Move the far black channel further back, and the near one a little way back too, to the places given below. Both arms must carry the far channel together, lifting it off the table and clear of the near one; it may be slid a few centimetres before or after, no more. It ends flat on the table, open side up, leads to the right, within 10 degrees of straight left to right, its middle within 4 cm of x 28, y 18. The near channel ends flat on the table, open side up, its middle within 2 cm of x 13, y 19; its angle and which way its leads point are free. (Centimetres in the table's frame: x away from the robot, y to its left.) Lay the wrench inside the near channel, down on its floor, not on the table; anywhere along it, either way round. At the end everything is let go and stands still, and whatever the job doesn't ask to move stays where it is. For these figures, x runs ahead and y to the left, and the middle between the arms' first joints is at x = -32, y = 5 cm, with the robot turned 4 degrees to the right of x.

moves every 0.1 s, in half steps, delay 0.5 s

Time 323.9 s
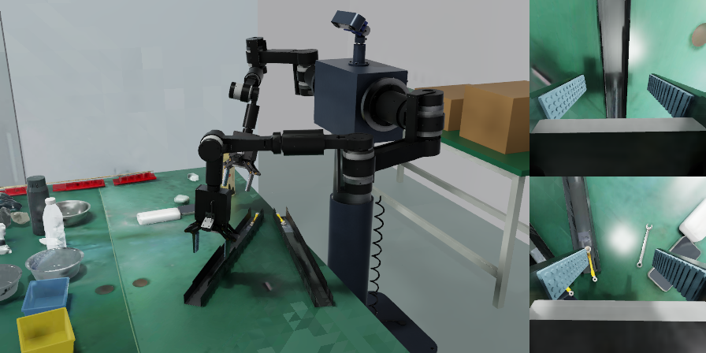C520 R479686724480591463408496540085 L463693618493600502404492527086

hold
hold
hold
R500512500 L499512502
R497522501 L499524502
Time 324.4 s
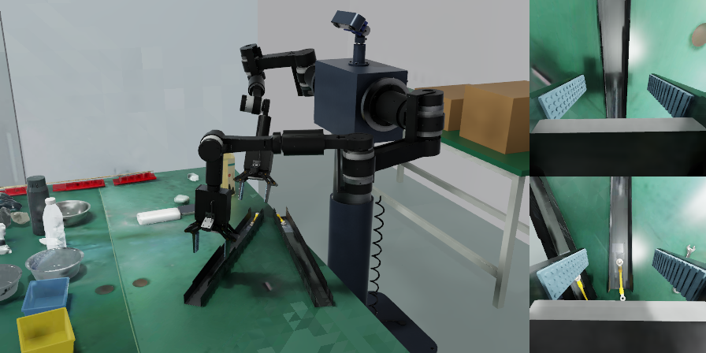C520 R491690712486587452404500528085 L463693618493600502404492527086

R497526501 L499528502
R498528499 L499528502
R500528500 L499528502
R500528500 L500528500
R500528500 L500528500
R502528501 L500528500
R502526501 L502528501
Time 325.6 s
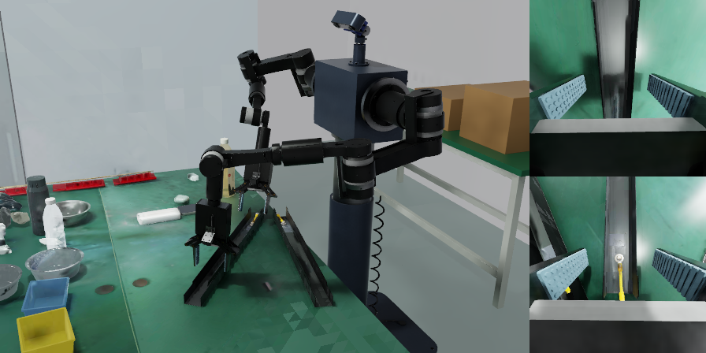C520 R491702713486587453404500528085 L463704618493600502404492527086

R501512498 L500514500
R501506498501500498492 L500506500500500500492
R500502500501500498492 L500500500500500500492
R500500500500500500484 L500500500500500500484
R500498500500500500484 L500500500500500500484
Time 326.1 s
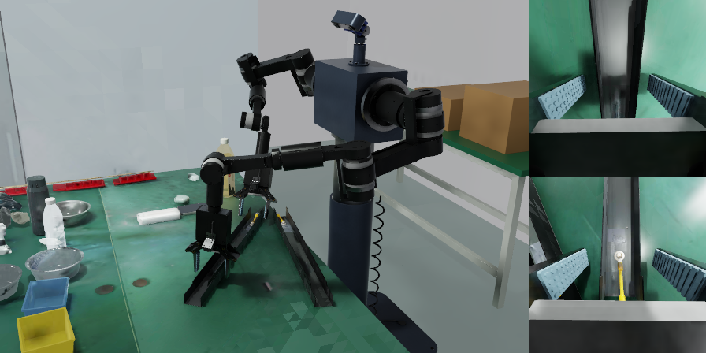C520 R491706713486587453404500528085 L463709618493600502404492527086

R500500500500500500484 L500500500500500500484
R500500500500500500484 L500500500500500500484
R500500500500500500484 L500500500500500500484
R500500500500500500484 L500500500500500500484
R500500500500500500484 L500500500500500500484
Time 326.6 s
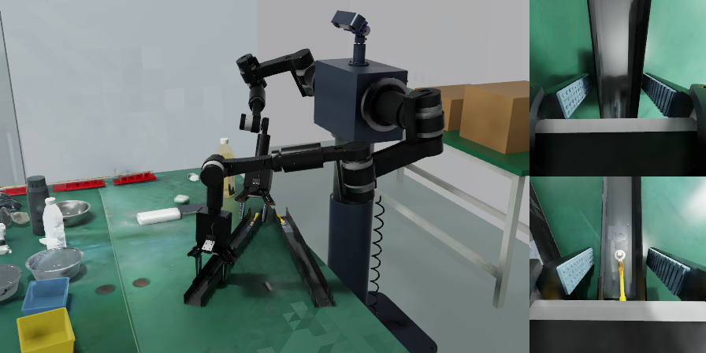C520 R491708713487587453404500528069 L463710618493600502404492527070

R500500500500500500492 L500498500500500500492
R500500500500500500492 L500500500500500500492
R500488500500500500492 L500488500500500500492
R500476500 L500476500
R500476500 L500476500
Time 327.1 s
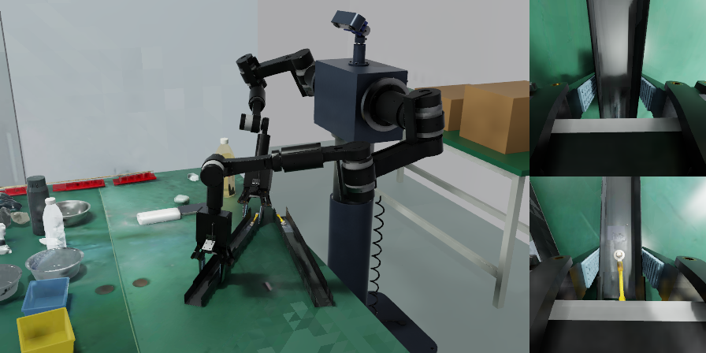C520 R491708713487587453404500528050 L463710618493600502404493527052

R500476500 L500476500
R500474500 L500472500
R498476499 L500476500
R498488499 L498488499
hold
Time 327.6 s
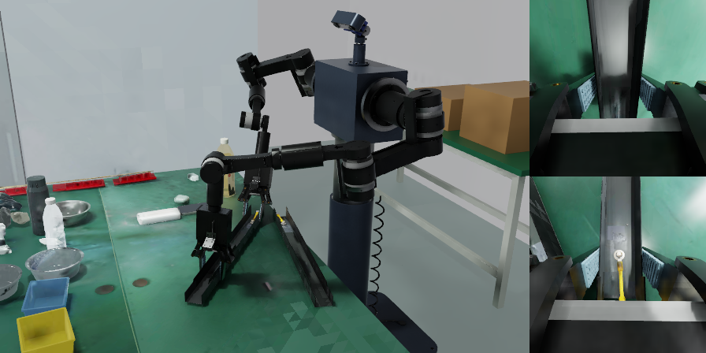C520 R491705713487587453404500528050 L464708618493600502404493527052

hold
hold
hold
R499488497498498499505 L501488498500500500505
R494476498 L501476496500498500500
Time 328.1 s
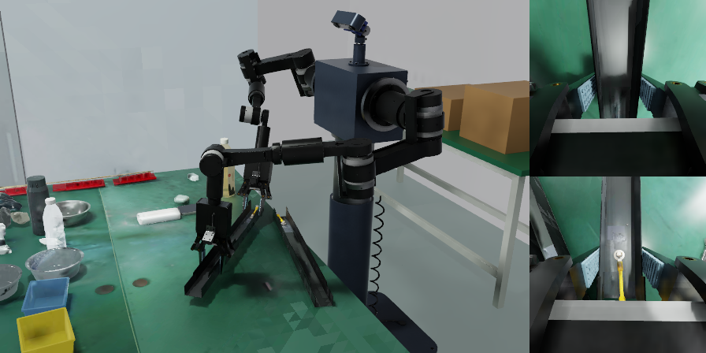C520 R491701713487587453404500527050 L464703618493600502404493527052

R494478498 L501478498
R488482498500496500500 L502482494500496500500
R481482495500494500500 L504484489500494500500
R483486494 L502488490
R483492494500494500500 L502492490500494500500
R477494494500492500500 L504494489500492500500
R479494493500494500500 L504496489500492500500
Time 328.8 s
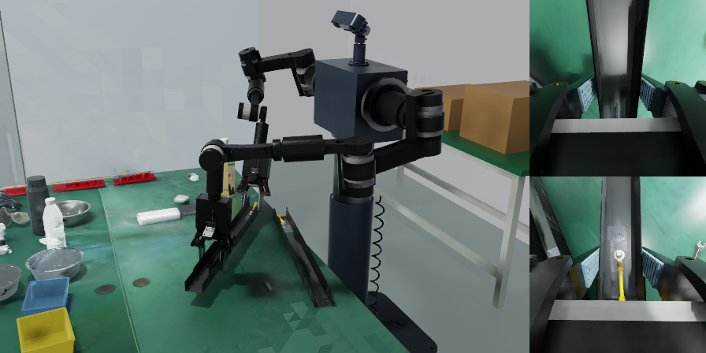C520 R490697713488587453403500526050 L464699618493600502404493526052

R481498493500494500500 L504498489500492500500
R477500492500492500500 L505500487500492500500
R479500493500492500500 L504500489500494500500
R479498493500492500500 L504498489500492500500
R475500493500492500500 L504500489500492500500
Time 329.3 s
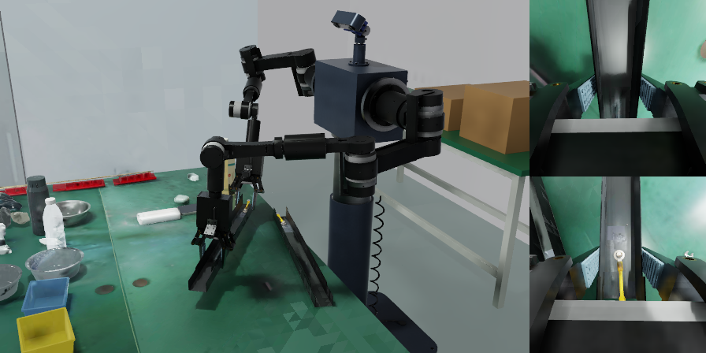C520 R484694711490587452402500520050 L465697615493600502402493520052

R481500493501494498500 L504500489500494500500
R482500491501494498500 L504500489500492500500
R478498490498492499500 L506500489500492500500
R482498491498492499500 L503500491500494500500
R480500491500494500500 L504500489500492500500
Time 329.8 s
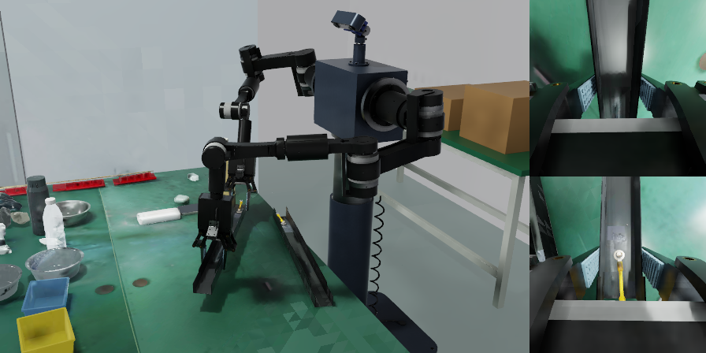C520 R479694710494587451401500513050 L466696612493600501401493513052

R476500489500492500500 L506500489500492500500
R480500491501494498500 L503500491500494500500
R483500489501494498500 L503500491500492500500
R476500489500492500500 L506500489500492500500
R480498491500492500500 L503500491500494500500
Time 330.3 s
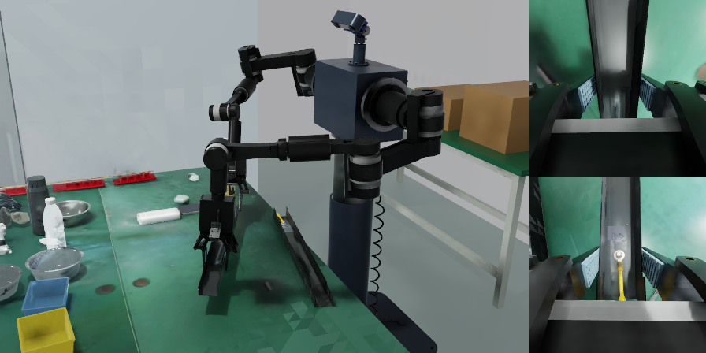C520 R472694707497587451400500505050 L467696609493600501400493505052

R483500489500494500500 L503500491500492500500
R479500488500492500500 L505500491500492500500
R481500489501492498500 L505500491500494500500
R481498489499492497500 L503500491500494500500
R479498486498492499500 L504500489500492500500
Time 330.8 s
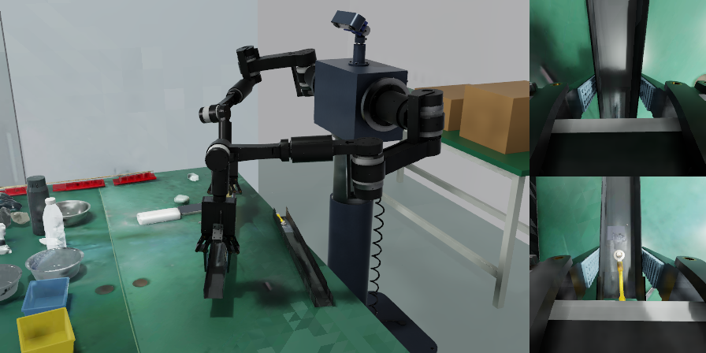C520 R466694705501587451400500498050 L469696606493600500400493498052

R481500487 L505500491500494500500
R481500487500494500500 L505500493500492500500
R477500487500492500500 L505500491500492500500
R481498487501492498500 L503500491500494500500
R481498487501492498500 L503500492500492500500
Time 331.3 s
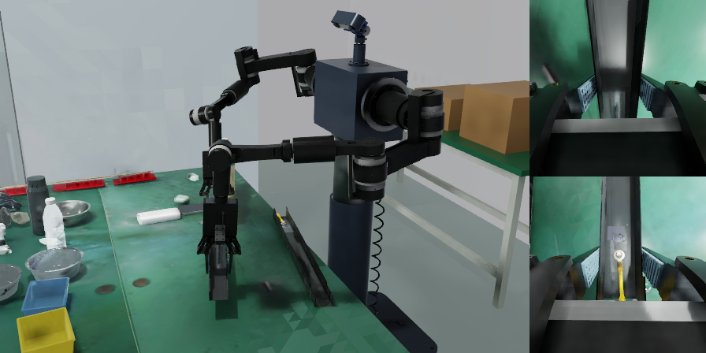C520 R460694702505587450400500490050 L470696604493600500401493490052

R479498486500492500500 L505500493500492500500
R482500485500494500500 L505500493500494500500
R482500485500494500500 L505500491500492500500
R480500484500492500500 L505500491500492500500
R481500487501492498500 L505500493500494500500
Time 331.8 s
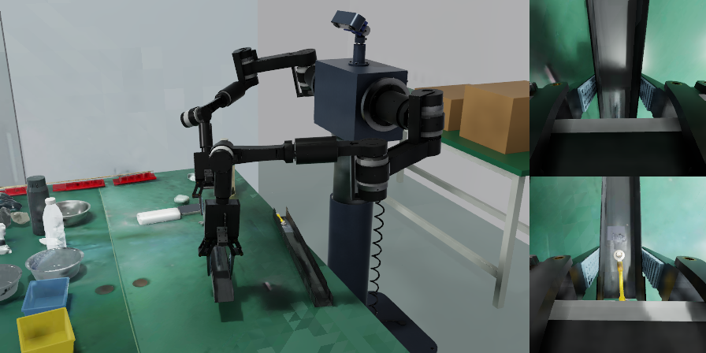C520 R455694699508587451401500484050 L471696602493600499402493484052

R482502485501492498500 L504502495500492500500
R480502484500492500500 L504504495500492500500
R484504486500494500500 L502504494500494500500
R484508486500494500500 L502510494500494500500
R484514486501494498500 L504514495500494500500
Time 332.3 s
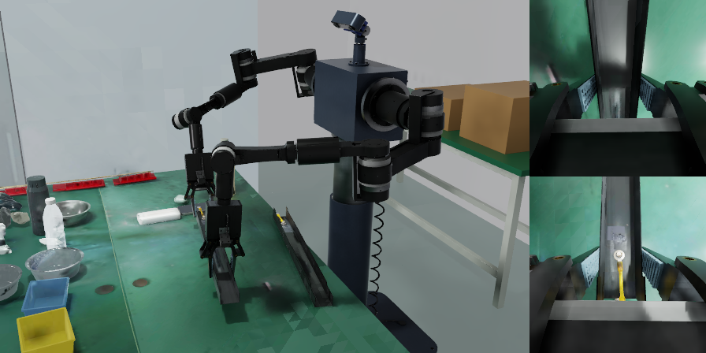C520 R449694696511587452403500477050 L472696600494600499403493477052

R488514487499494497500 L504514495500494500500
R494518487 L503520497
R497524490 L503524499500498500500
R498520495500498500500 L501522498
R499522497 L501524498
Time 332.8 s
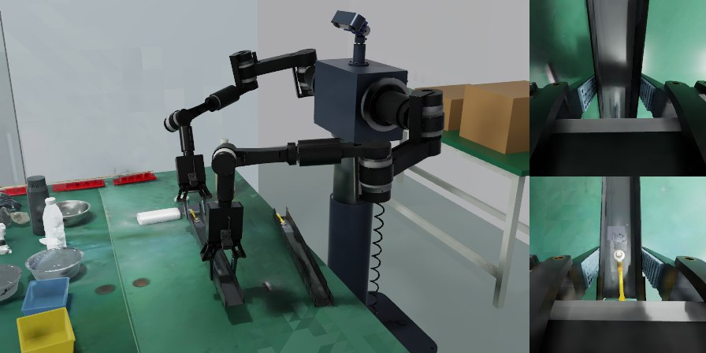C520 R443695693514587453405499470050 L473698598493600498405493470052

R501526498 L500526500
R503524497 L500524500
R503516499 L500518500
R503512499 L500514500
R502512501 L499510502
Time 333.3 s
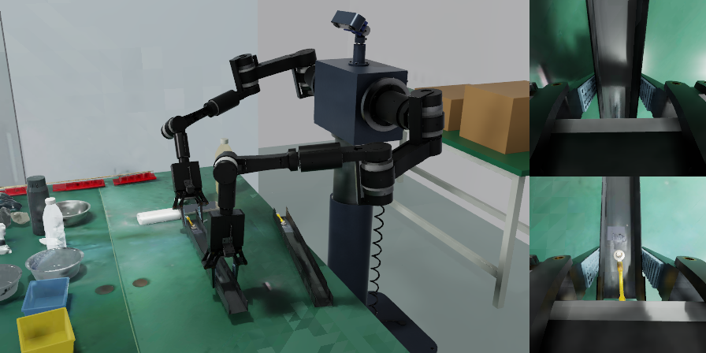C520 R441701691516587453405499467050 L474703598494600498406493467052

R502510501 L502510501
R500508500 L502510501
R501508498 L500510500
R503506499501500498534 L498504499500500500532
R503502499501500498534 L500502500500500500532
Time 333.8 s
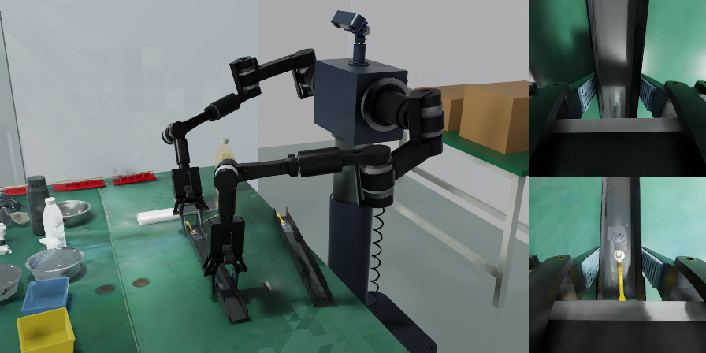C520 R441706691516587453405499467050 L474708598494600498406493467052

R501500498500500500528 L502500501500500500527
R500500500500500500509 L500500500500500500509
hold
hold
hold
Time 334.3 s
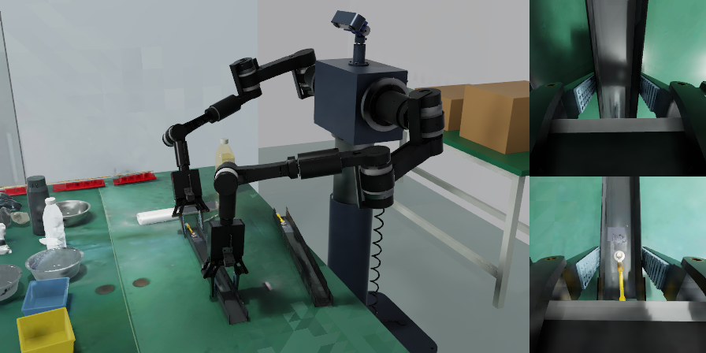C520 R442707690516587453405500468074 L474710598493600498406493468075

R500488500 L500488500
R500476500 L500476500
R500470500 L499472502
R497472501 L500472500
R499476502 L500476500
R500476500 L500476500
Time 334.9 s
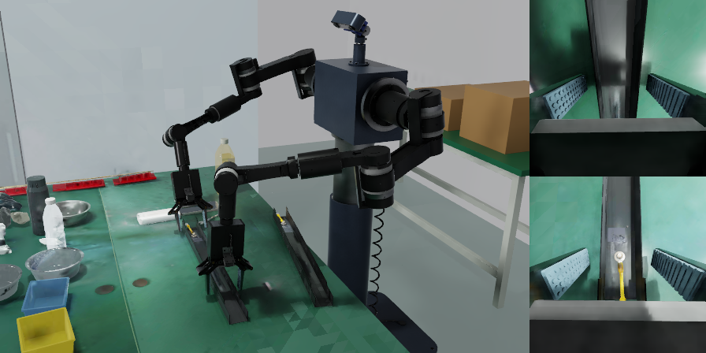C520 R442707690517587453405500467083 L473709598493600498406493468083

R498472499 L500474500
R497472501 L498472499
R499472502 L500470500
R500476500 L500476500
R500488500 L500488500
